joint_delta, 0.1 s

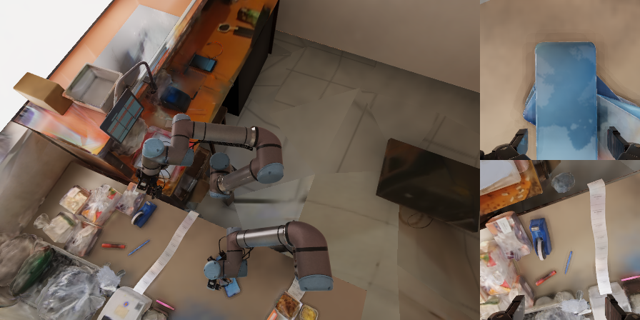R joints 44 -125 109 -95 -70 -41, 381 -375 466, 49 -1 -87, 0 100 0, 88. L joints 45 -80 124 -131 -89 -40, 414 86 89, -1 3 -100, 8 100 3, 88. Camera 296 129 1608, -26 -24 -93, -68 73 0

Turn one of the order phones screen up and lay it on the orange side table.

L500516508476500499500
